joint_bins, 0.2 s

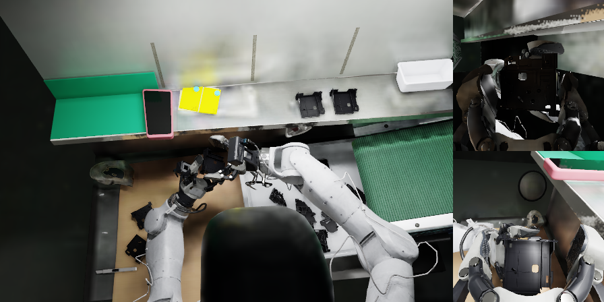R joints -29 -62 31 -76 -41 -42 2, 513 65 335, 18 98 -5, 98 -18 12, 103. L joints 64 -102 -101 -58 -30 -5 -74, 517 51 287, 51 -66 55, 9 68 73, 79. Camera 7 25 1315, 47 -2 -88, -8 -100 -2

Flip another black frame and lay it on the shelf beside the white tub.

129 125 121 134 124 131 119 222 128 128 128 128 128 128 128 81
